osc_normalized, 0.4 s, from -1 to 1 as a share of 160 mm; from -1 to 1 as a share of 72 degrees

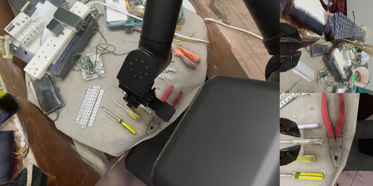R 248 -62 33, -1 -1 -100, 2 100 -1, 22. L 347 279 242, 67 -38 -64, -50 -87 0, 22. Camera 172 29 779, 12 -16 -98, -81 -59 0

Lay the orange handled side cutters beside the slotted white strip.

[-0.045, -0.457, 0.177, 0.003, 0.030, -0.005, 0.54, 0.000, 0.000, 0.000, 0.000, 0.000, 0.000, 0.54]
